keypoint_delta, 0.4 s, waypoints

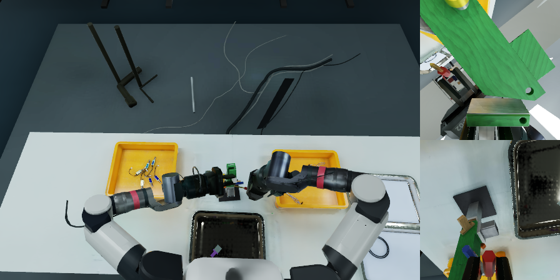R 150 1056 305, -26 96 4, -24 -2 -97, 11. L 75 990 325, 95 21 24, -6 -63 78, 14. Camera 1309, -2 89 45, 100 2 0

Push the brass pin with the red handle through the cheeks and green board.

R538446574473494478490496499 L500500500501509489499491511
